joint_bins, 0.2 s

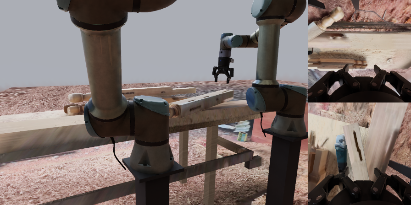R joints 69 -88 108 -112 -87 -123, 510 -409 199, 3 4 -100, -97 -23 -4, 88. L joints 72 -127 111 -105 -82 -14, 376 431 440, 52 0 -86, 1 100 0, 87. Camera -649 688 371, 88 -44 -20, -45 -89 0

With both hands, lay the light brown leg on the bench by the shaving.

133 137 127 125 124 109 255 128 128 128 128 128 128 254
